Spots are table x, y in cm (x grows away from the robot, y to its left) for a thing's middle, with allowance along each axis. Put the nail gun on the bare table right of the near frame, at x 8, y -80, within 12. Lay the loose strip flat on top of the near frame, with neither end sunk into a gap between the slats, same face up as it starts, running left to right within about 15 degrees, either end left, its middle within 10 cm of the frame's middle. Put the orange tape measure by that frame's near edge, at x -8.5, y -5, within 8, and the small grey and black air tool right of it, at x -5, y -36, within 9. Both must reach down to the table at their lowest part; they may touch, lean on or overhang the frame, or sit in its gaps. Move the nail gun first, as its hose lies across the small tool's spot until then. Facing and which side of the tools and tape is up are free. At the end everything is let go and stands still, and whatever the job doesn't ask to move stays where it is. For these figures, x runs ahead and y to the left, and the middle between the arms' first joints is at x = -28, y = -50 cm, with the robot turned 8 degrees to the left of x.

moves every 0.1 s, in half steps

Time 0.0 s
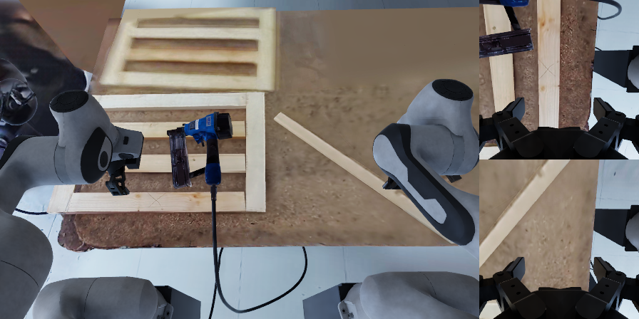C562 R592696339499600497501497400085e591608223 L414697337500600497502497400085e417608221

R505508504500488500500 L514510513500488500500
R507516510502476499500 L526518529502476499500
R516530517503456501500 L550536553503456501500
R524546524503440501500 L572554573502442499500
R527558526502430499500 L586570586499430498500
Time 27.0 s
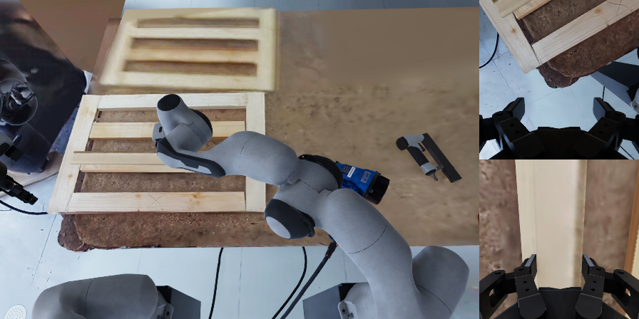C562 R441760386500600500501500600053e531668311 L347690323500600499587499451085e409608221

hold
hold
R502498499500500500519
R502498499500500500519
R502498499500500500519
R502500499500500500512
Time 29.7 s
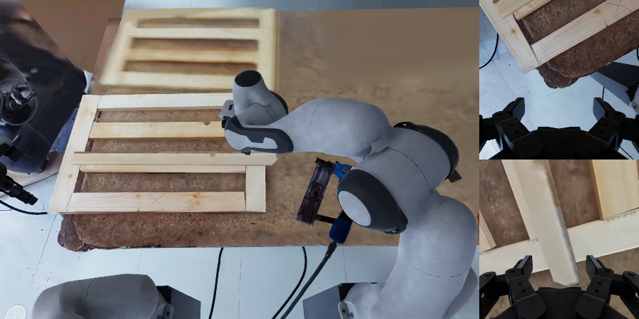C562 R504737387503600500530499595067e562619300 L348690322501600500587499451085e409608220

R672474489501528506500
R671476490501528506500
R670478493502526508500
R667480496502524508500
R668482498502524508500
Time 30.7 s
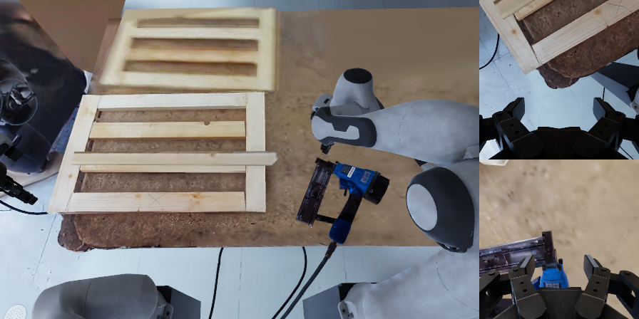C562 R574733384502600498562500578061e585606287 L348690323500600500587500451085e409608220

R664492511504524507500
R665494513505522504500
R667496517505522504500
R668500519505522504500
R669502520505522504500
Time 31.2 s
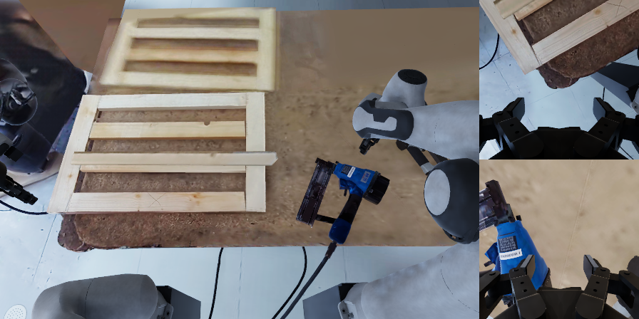C562 R604734382502600498574500568061e592605286 L348690322500600500587500451085e409608220

R672506523505522504500
R675512528505522502500
R679518535505522502500
R682522542503522501500
R684526546503522501500
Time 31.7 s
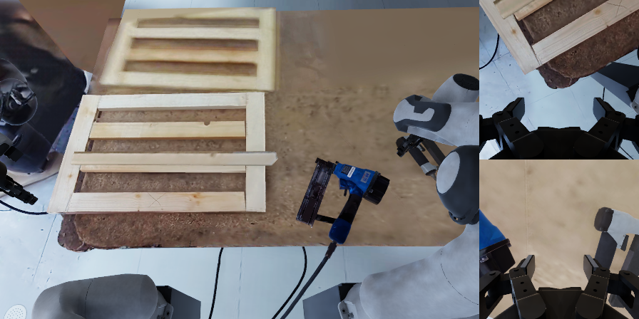C562 R639735379500600499585500553061e599607289 L348690322500600500587500451085e409608220

R668524545502520499500
R649524544500516500500
R596518542501508502500
R554512542
R521506541
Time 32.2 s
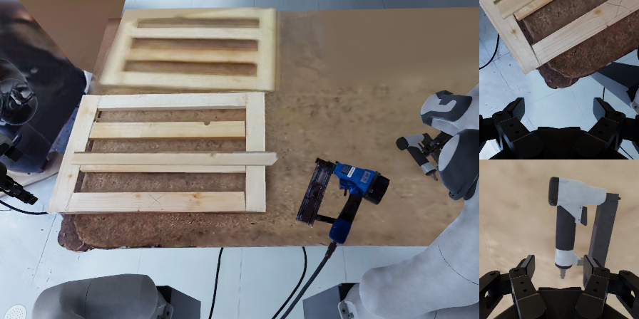C562 R661738380501600500590499543061e605612297 L348690322500600500587500451085e409608220

R506500537
R502498535
R502498535
R505500531
R507502526
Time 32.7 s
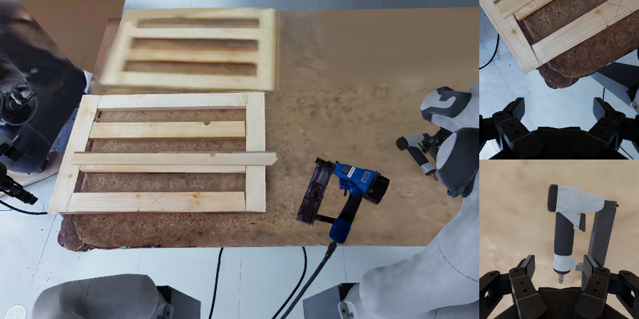C562 R661738383500600500590500544061e605613299 L348690322500600500587500451085e409608220

R508502516
R505502506
hold
R500496496
R500494496
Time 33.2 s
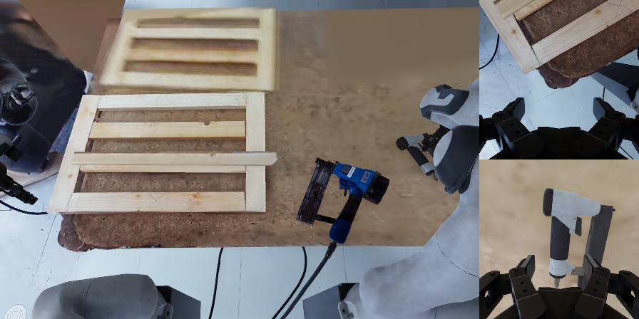C562 R662739386500600500589500545061e605614301 L348690322500600500587500451085e409608220

R500494496
R500494496
R500494496
R498494496
R498494496
R496494497
R495496496
R495498496
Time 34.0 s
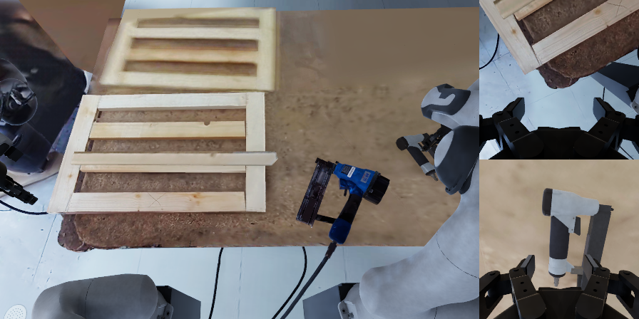C562 R662738386500600500589500545061e605614301 L348690322500600500587500451085e409608220

R495500496
R497502495
R497504495
R498502496
hold
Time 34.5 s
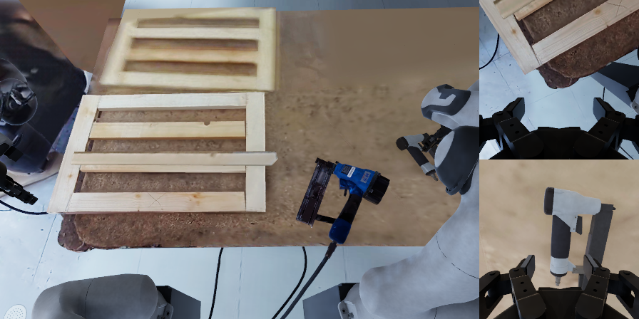C562 R661738385499600500589501545061e605614301 L348690322500600500587500451085e409608220

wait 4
R509522504499502498500
R515542508
R516570510499504498500
R517594511
R515610512
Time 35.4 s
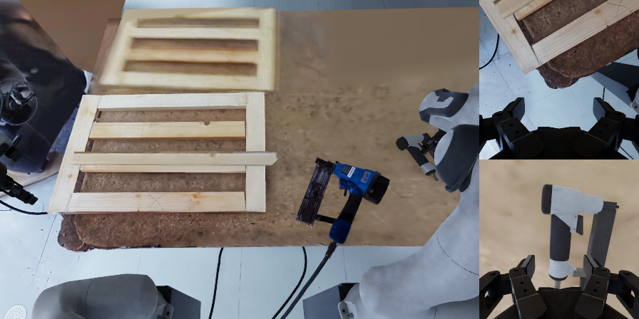C562 R662744385499600500590501544061e606616303 L348690323500600500587500451085e409608221

R513616511
R511602512
R510586515
R511566517
R512552519
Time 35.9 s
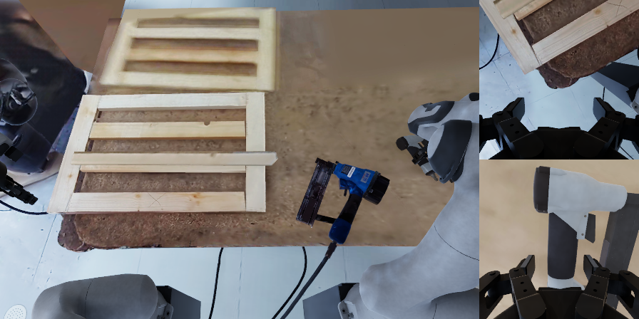C562 R662759384500600499590501544061e609622310 L348690323500600500587500451085e409608221

R510536520
R508524520
R506518520
R505514518
R504514516
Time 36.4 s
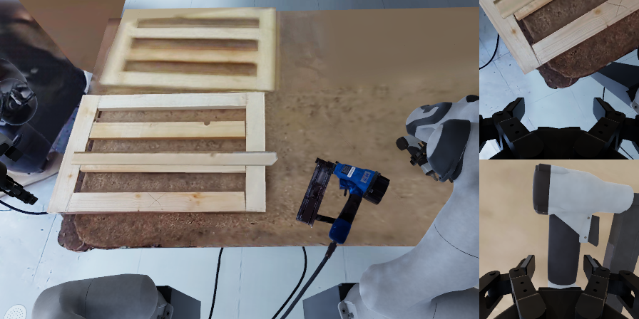C562 R661761384499600499590501544061e609623312 L348690323500600500587500451085e409608221

R503514514
R503514514
R505514513
R505514513
R506514512
R506514512
R506512511
R506510511
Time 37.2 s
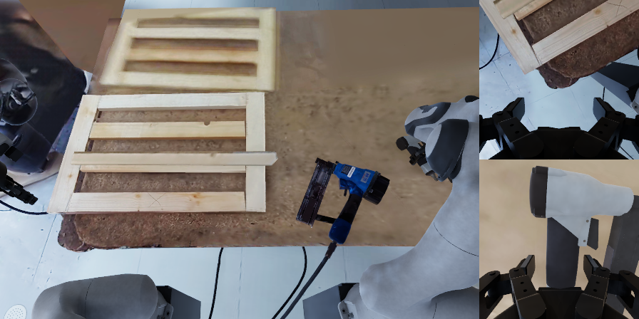C562 R662763385500600500590500543061e610624312 L348690323500600500587500451085e409608221

R502506508
R500500504
hold
R501496497
R500496496
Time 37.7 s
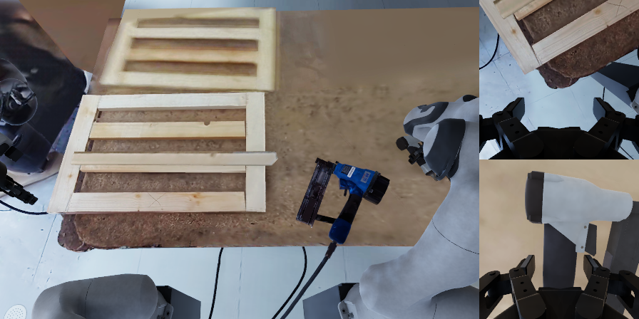C562 R662763386500600500590500544061e610626314 L348690323500600500587500451085e409608221

R502496495
R502496495
R500496496
R498496496
R496496497
R496496497
R496496497
R498496496
R498496496
R498496496
R498496496
R498498496
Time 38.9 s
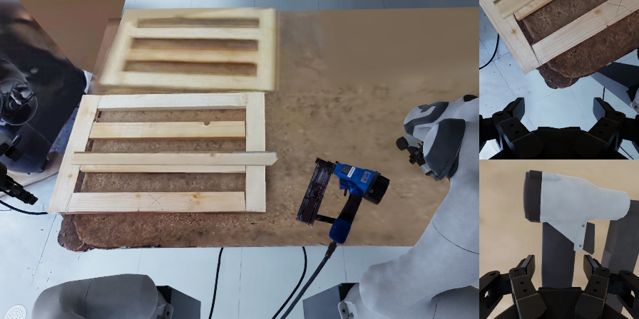C562 R662763386500600500590500544061e610625314 L348690323500600500587500451085e409608221

R497498495
R497500495
R497500495500500500460
R498500496500500500460
R499500498500500500460
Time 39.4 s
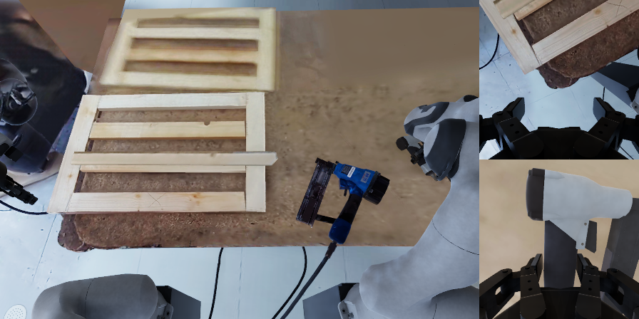C562 R662763385500600500590500543043e609625313 L348690323500600500587500451085e409608221

R500500500500500500460
R500500500500500500462
R500500500500500500462
R500500500500500500462
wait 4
R500488500
R500474500
R500452500
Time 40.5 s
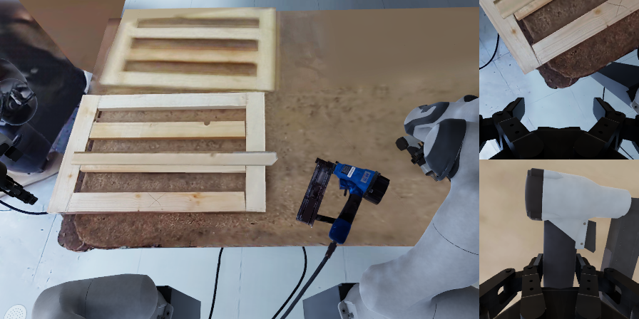C562 R662763385500600500590500543038e609625313 L348690323500600500587500451085e409608221

R501428502
R499400507
R500374513
R474368525504500495490
R448372534504502495490
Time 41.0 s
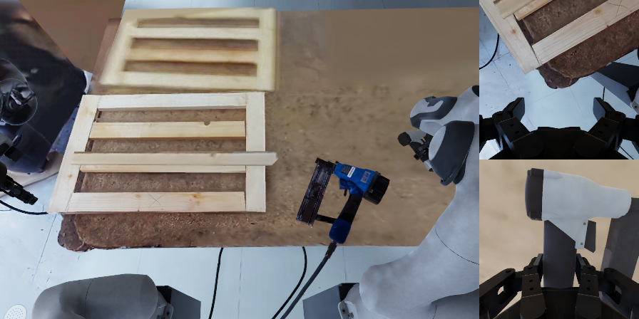C562 R659751385497600498590503544038e607620308 L348690323500600500587500451085e409608221

R427396538504502495490
R421418539503502494490
R446444530503502494490
R477460521503502494490
R505470513503502494490
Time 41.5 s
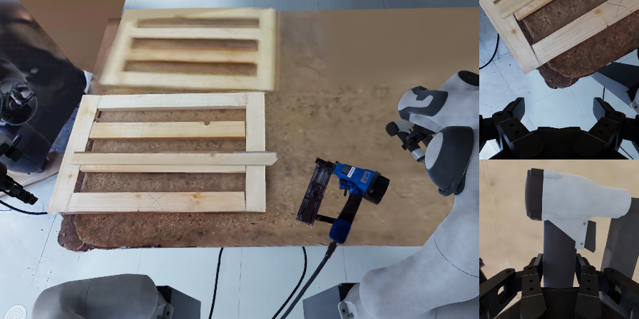C562 R645743389497600498589503545038e602615303 L348690323500600500587500451085e409608221

R521470509503502494490
R524468512503502494490
R524466515505502493490
R518466518504502495490
R511472517504502495490
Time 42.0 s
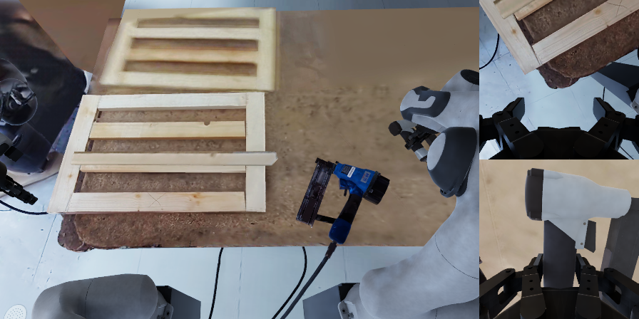C562 R647740389499600499590501544038e602614301 L348690323500600500587500451085e409608221

R505484513
R499496507
R496506502
R497510499
R496510500
R474500507498496501490
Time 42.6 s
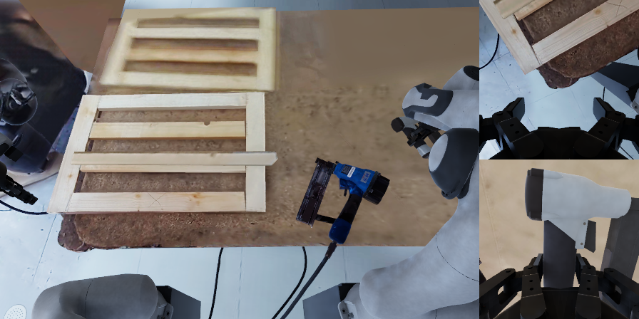C562 R648738391500600500590500543038e602613300 L348690323500600500587500451085e409608221

R450490513498492501490
R407470526500486500490
R373448533500480500490
R343428537501476502490
R327414536501474502490
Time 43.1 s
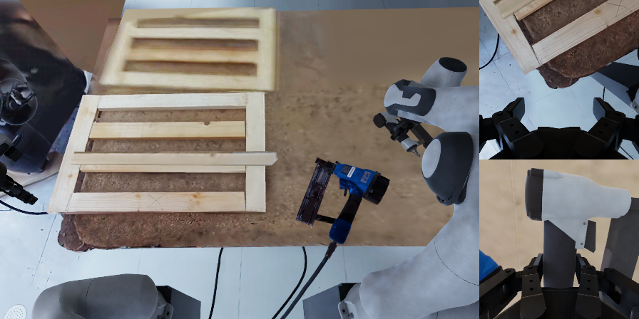C562 R630734396500600499585500553038e598612299 L348690323500600500587500451085e409608221

R323410529501472502490
R328414524503472501490
R330422516503472501490
R333430513501472502490
R332438502500472500490
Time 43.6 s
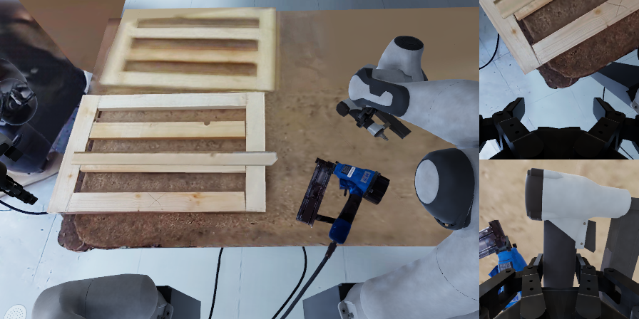C562 R595720400500600500574500567038e590608292 L348690323500600500587500451085e409608221

R329444497500472500490
R327452484500472500490
R324458474500470500490
R326464460500470500490
R327468450500470500490
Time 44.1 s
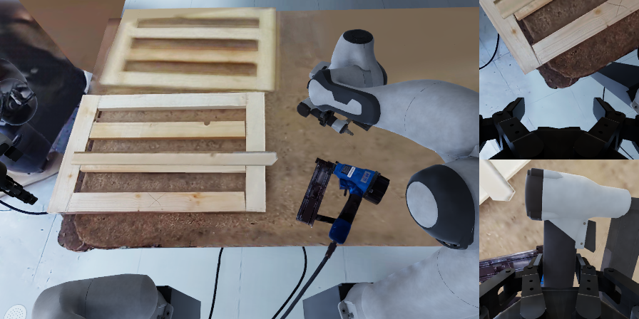C562 R565714398500600500562500579038e585606288 L348690323500600500587500451085e409608221

R331476439500470500490
R334482429501470502490
R339490417501470502490
R347498406500468500490
R354508393500468500490
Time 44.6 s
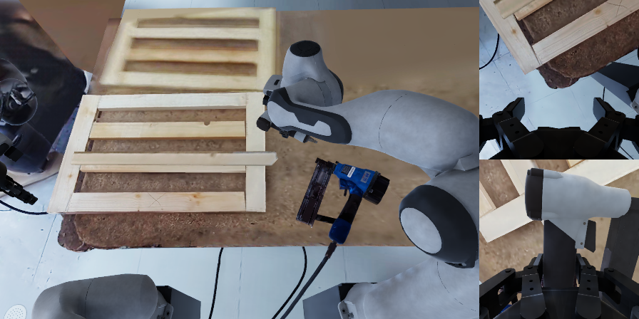C562 R528712383500600499544501590038e579606284 L348690323500600500587500451085e409608221

R359514386500468500490
R368522377503470501490
R375526373504470503490
R388536367504470503490
R396542362504470503490
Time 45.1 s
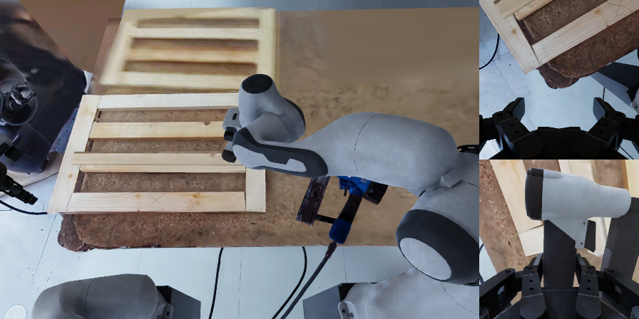C562 R504716363501600498527502596038e574605280 L348690323500600500587500451085e409608221

R409550356504470503490
R416556352504470503490
R424560350504470503490
R430564349504470503490
R434570347504470503490
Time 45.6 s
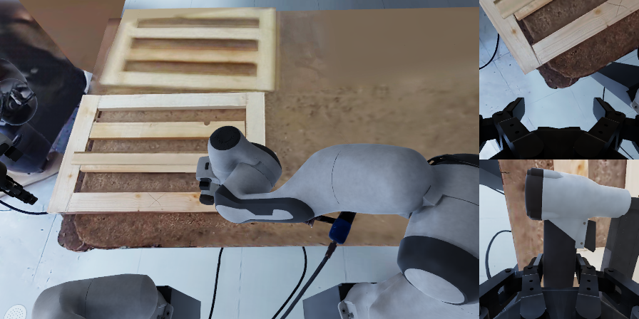C562 R485729331501600499505501600038e570605276 L348690323500600500587500451085e409608221

R435576349502470504490
R440590369502474504490
R445604391500478504490
R460610435499486503490
R469614471497494504490
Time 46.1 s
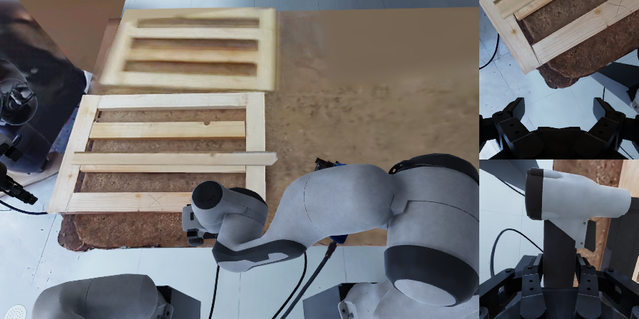C562 R477742309501600501491499600038e563608277 L348690323500600500587500451085e409608221

R478602498
R481590512
R482568514
R480550508
R479538502
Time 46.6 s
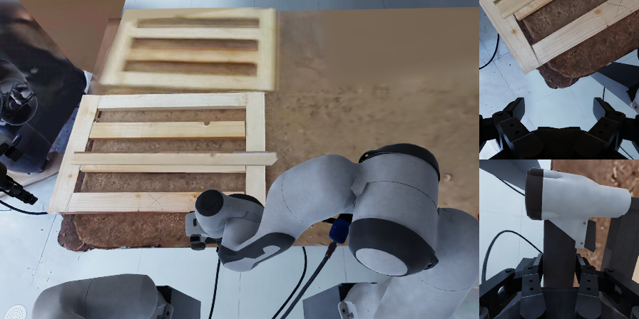C562 R476759309502600500490500600038e555615287 L348690323500600500587500451085e409608221

R479532499
R487522496
R495514494
R501508493
R503504494
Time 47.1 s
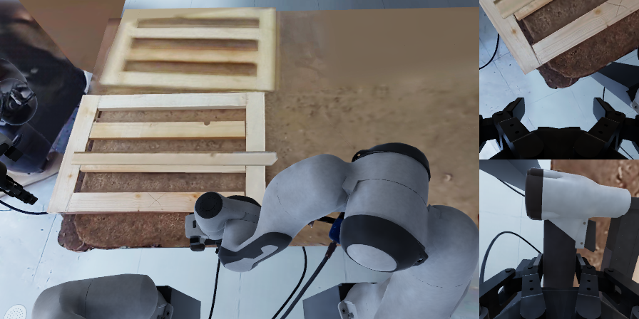C562 R475762309501600500490500600038e553617288 L348690323500600500587500451085e409608221

R503504494
R503504494
R503504494
R503504494
R503502494
R503502494
hold
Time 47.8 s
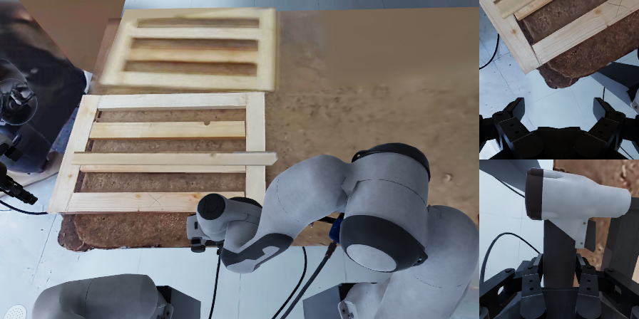C562 R476763308500600500490500600038e553617288 L348690323500600500587500451085e409608221

hold
R499496503
R499496503500500500525
R499496503500500500525
R499496503500500500525
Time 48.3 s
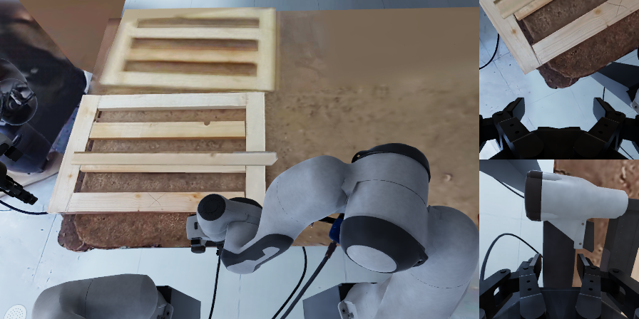C562 R475762308499600500490499600051e553616288 L348690323500600500587500451085e409608221

R503498501499500498518
R509510495498500496505
R513520491495500496500
R514522488495500494500
R511520490495500496500
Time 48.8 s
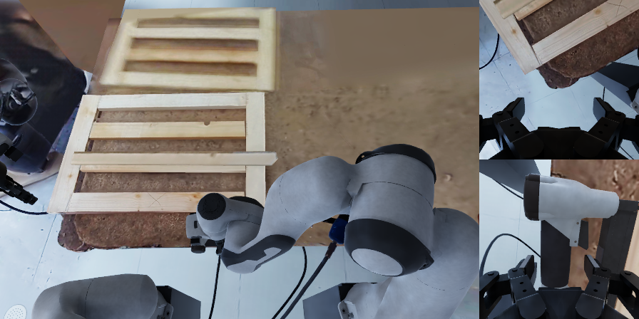C562 R475760309499600501490498599063e554615287 L348690323500600500587500451085e409608221

R503516494
R498512496
R495508498
R494502501
R490470503
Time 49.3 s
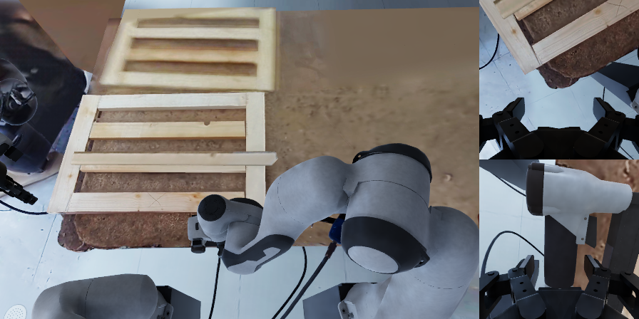C562 R477763308501600500490500600063e553616287 L348690323500600500587500451085e409608221

R491438505
R496396509
R507358514
R536360560502508499500
R563378600504516500500
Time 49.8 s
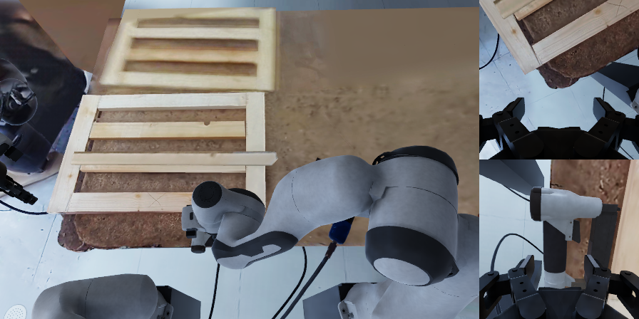C562 R475747312500600499494501600063e560611283 L348690323500600500587500451085e409608221

R590418638504524498500
R607452656502528499500
R615474659499530498506
R615482655497530499506
R614480648498530501507
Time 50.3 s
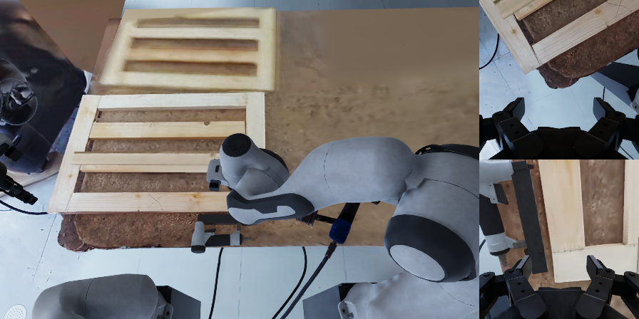C562 R494739342500600501514499599069e569607283 L348690323500600500587500451085e409608221

R609476644498530501500
R612474638498530501500
R615476634498530501500
R625480627496530502500
R631484621496530502500
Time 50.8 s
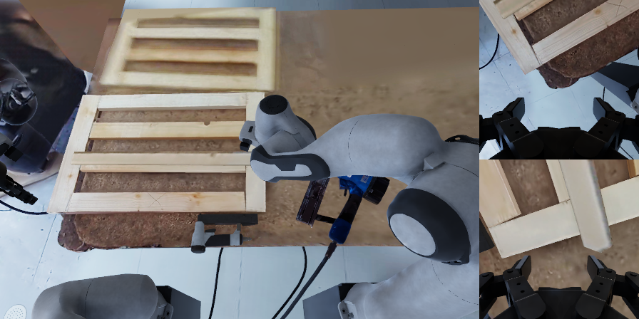C562 R517735368501600502535498594070e575608288 L348690323500600500587500451085e409608221

R639488610496530502506
R646492602496530502506
R653492589496528502506
R657492580497528504500
R664492568497528504500
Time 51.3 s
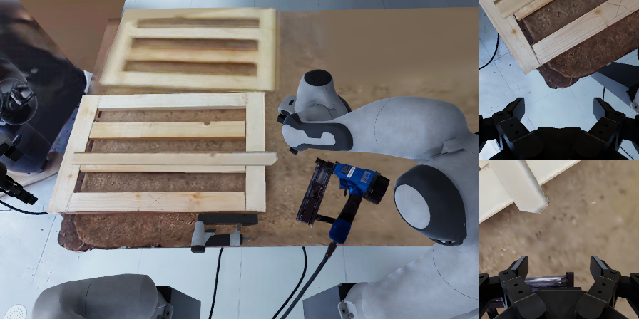C562 R544734386501600501552498586077e581609292 L348690323500600500587500451085e409608221

R667492560497530504500
R671494546497530504500
R672494536497530504500
R675496524497528504505
R676496517497528504505
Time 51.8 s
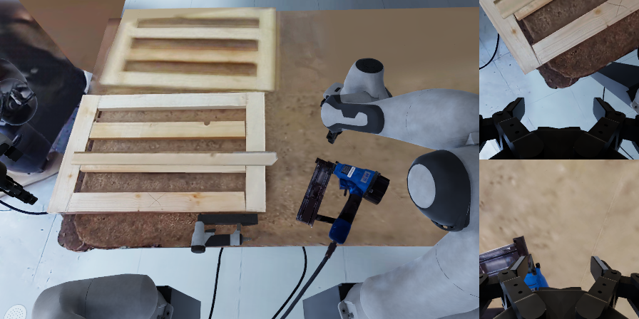C562 R579734395501600501569499573078e588609294 L348690323500600500587500451085e409608221

R676496505499528503506
R676496496500528504500
R676498483500528504500
R675498472500530504500
R673500459500530504500
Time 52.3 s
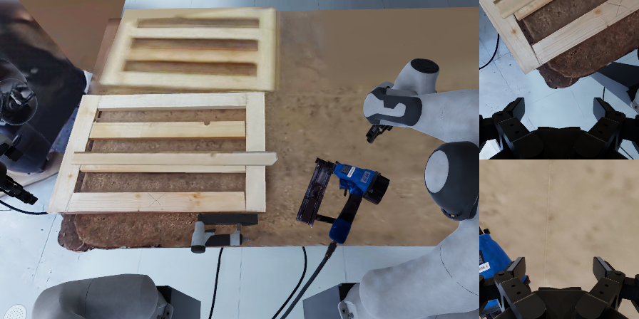C562 R618734393501600500583499555084e597609294 L348690323500600500587500451085e409608221

R670502450500530504500
R664504434500528504500
R661506423502528504500
R652508407502528504500
R645508397502530504500
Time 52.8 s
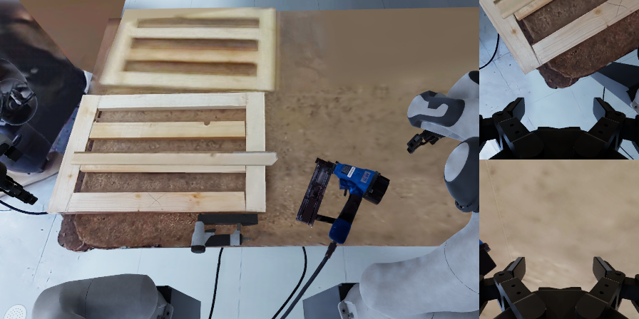C562 R651735380501600498593500537084e605609292 L348690323500600500587500451085e409608221

R637510386504530503500
R628508379505530502500
R621508369505530502500
R614506364505530502500
R608502358505530502500
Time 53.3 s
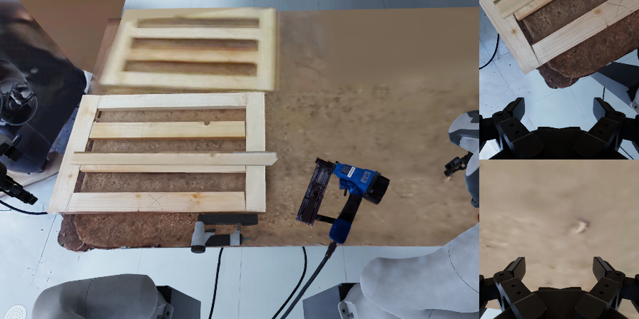C562 R676739359500600497598500518084e611609289 L348690322500600500587500451085e409608221

R603500356507530501500
R599500353507530501500
R594500352509530500500
R581500365507528501500
R569500381507524501500
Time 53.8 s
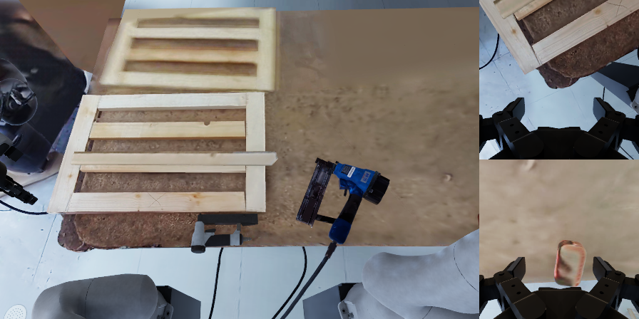C562 R698741331500600497600500497084e617609283 L348690322500600500587500451085e409608221

R539498428507514501500
R515498468506506499500
R496498497506500499500
R489498510506498499500
R489498510
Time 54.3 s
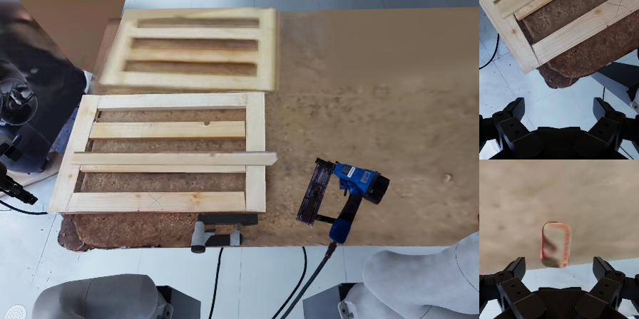C562 R704741321499600498599500490084e619609281 L348690322500600500587500451085e409608221

R490498507
R491498505
R494498501
R496496500
R497494499
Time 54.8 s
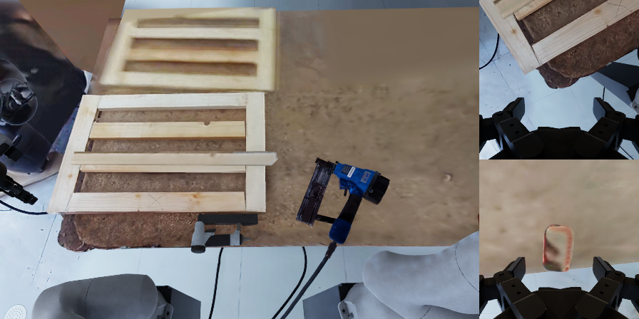C562 R703742322500600500600500491084e618609281 L348690322500600500587500451085e409608221

R497492499
R497492499
R499494498
hold
hold
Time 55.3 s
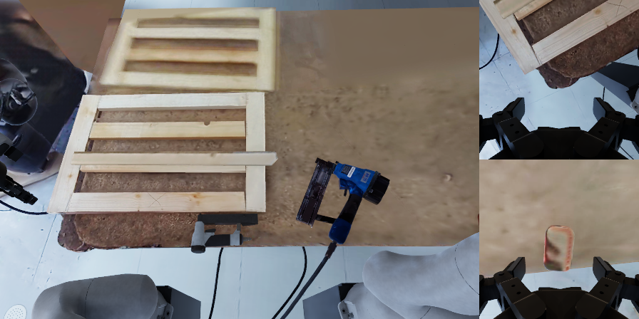C562 R703741322500600501600500491084e618608280 L348690322500600500587500451085e409608221

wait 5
R505520502498506501500
R511538503498510501500
R513564504498512501500
R516586505497512499500
R518598504496508497500
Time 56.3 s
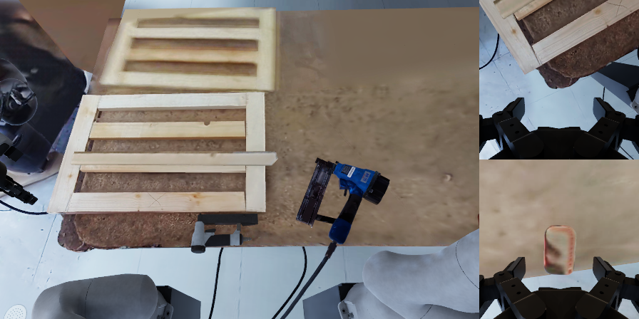C562 R703746322499600501599501486084e620610283 L348690322500600500587500451085e409608221

R517604507
R515592508
R517576507
R520558508
R521546509
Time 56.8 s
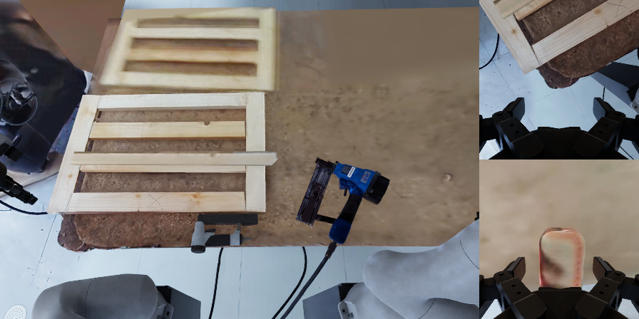C562 R702760321499600499599501485084e626616290 L348690322500600500587500451085e409608221

R519532510
R514522510
R511516508
R508514507
R505514506
R503514505
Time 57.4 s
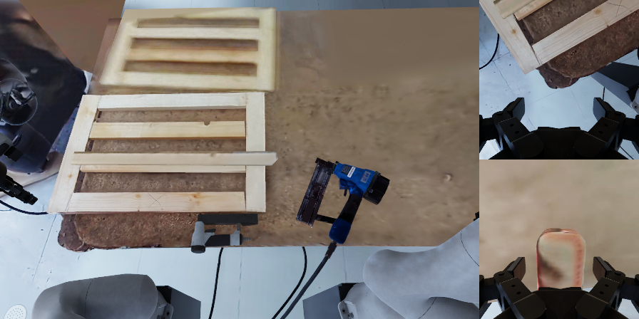C562 R702761321499600499599500485084e627617291 L348690322500600500587500451085e409608221

R503514505502500499460
R502514504502500499460
R505512504502500499460
R505512504502500499460
R505512504502500499460
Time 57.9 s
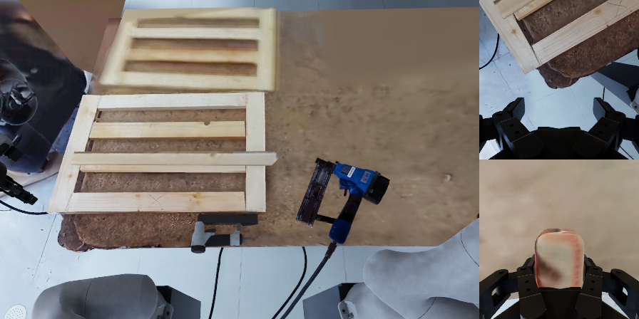C562 R702762321499600499599501485049e627617291 L348690322500600500587500451085e409608221

R505512504502500499460
R505512504502500499460
R505512504502500499460
R505512504
R505512504
R505512504
R505512504
R505498504
R505484504
R505458504
R505432504
